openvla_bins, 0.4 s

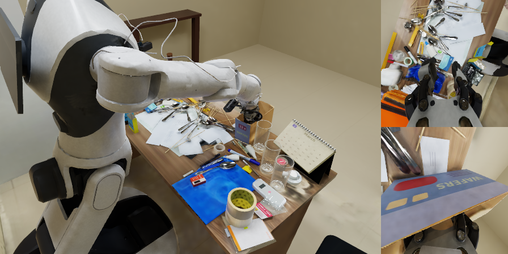R 295 -20 1203, 26 55 79, 60 -74 31, 30. L -233 -273 1289, 58 79 18, -51 53 -67, 35. Camera 784, 0 -79 -61

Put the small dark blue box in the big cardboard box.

128 136 134 129 127 129 99 128 128 128 128 128 128 77
